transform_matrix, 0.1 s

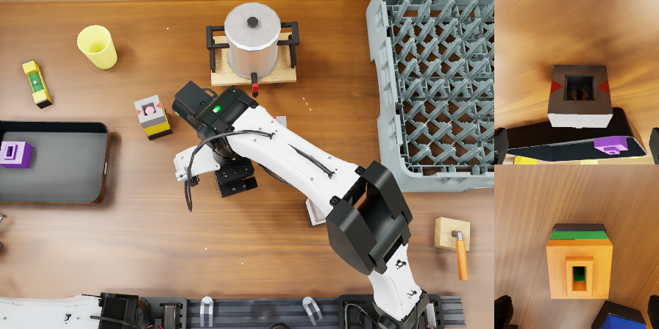R 278 62 107, -2 4 -100, 95 31 -1, 91. L 116 597 83, 43 -25 -87, 49 87 0, 92. Camera 33 24 898, 30 0 -95, -1 -100 -1
right matrix: -0.314 0.949 -0.018 0.278 0.949 0.314 0.036 0.062 0.039 -0.006 -0.999 0.107; gripper: 0.091
left matrix: -0.756 0.489 0.435 0.116 0.422 0.872 -0.248 0.597 -0.500 -0.004 -0.866 0.083; gripper: 0.092

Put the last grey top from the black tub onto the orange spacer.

right matrix: -0.314 0.949 -0.017 0.278 0.949 0.314 0.035 0.062 0.038 -0.005 -0.999 0.107
left matrix: -0.749 0.503 0.431 0.123 0.426 0.864 -0.267 0.589 -0.507 -0.016 -0.862 0.072; gripper: 0.093
